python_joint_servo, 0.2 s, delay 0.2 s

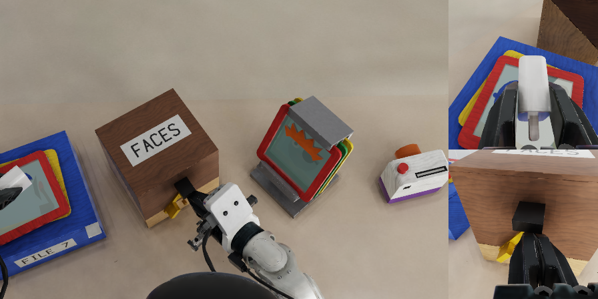R joints -21 -8 25 -20 10 38 12, 309 64 88, 62 74 -27, 77 -64 0, 0. L joints -9 74 18 21 -36 20 -71, 288 321 131, 67 -54 -51, -63 -77 -1, 23. Camera -3 -3 859, 45 3 -89, 7 -100 1
right.servo_j([-0.369, -0.144, 0.439, -0.347, 0.181, 0.655, 0.217])
right.gripper.move(0.000)
left.servo_j([-0.150, 1.286, 0.321, 0.372, -0.637, 0.345, -1.243])
left.gripper.move(0.023)

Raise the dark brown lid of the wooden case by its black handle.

right.servo_j([-0.442, -0.183, 0.419, -0.537, 0.184, 0.805, 0.215])
left.servo_j([0.209, 1.178, 0.705, 0.399, -0.670, 0.333, -1.062])
left.gripper.move(0.013)
